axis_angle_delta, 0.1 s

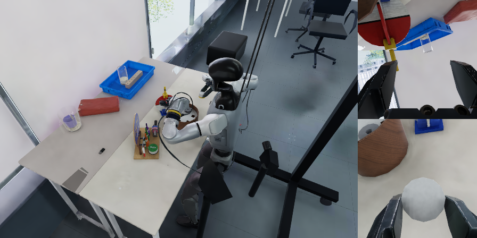R 173 -267 89, 52 57 -63, 62 -76 -18, 40. L 302 -1 188, 73 -44 -52, 63 73 26, 56. Camera -102 813 966, 26 -66 -70, -93 -38 1

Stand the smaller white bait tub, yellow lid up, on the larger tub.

right position: 2.5 2.0 2.0; rotation: 1.00 0.07 -0.04 8.7; gripper: 0.0
left position: 0.7 -2.4 1.0; rotation: 0.11 -0.72 -0.69 6.0
